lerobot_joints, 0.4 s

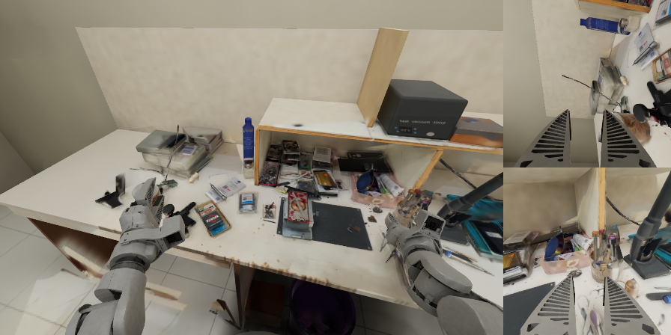R joints -81 -10 16 -132 35 -32 -32, 493 -470 88, 79 -44 -42, -52 -85 -9, 54. L joints 93 27 11 -145 76 40 -8, 487 302 233, 98 19 -9, -7 -12 -99, 58. Base. Camera 52 25 633, 81 0 -59, 0 -100 0
{"right_j1.pos": -81.5, "right_j2.pos": -10.0, "right_j3.pos": 15.8, "right_j4.pos": -131.7, "right_j5.pos": 35.0, "right_j6.pos": -31.7, "right_j7.pos": -32.0, "right_grip.pos": 45, "left_j1.pos": 92.9, "left_j2.pos": 27.0, "left_j3.pos": 10.8, "left_j4.pos": -144.7, "left_j5.pos": 76.2, "left_j6.pos": 40.0, "left_j7.pos": -8.5, "left_grip.pos": 48, "forward.pos": 0.0, "left.pos": 0.0, "turn_left.pos": 0.0}

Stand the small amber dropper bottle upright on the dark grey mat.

{"right_j1.pos": -88.1, "right_j2.pos": -8.2, "right_j3.pos": 21.6, "right_j4.pos": -133.4, "right_j5.pos": 32.2, "right_j6.pos": -29.6, "right_j7.pos": -31.4, "right_grip.pos": 46, "left_j1.pos": 92.9, "left_j2.pos": 27.0, "left_j3.pos": 10.8, "left_j4.pos": -144.7, "left_j5.pos": 76.2, "left_j6.pos": 40.0, "left_j7.pos": -8.5, "left_grip.pos": 49, "forward.pos": 0.0, "left.pos": 0.0, "turn_left.pos": 0.0}
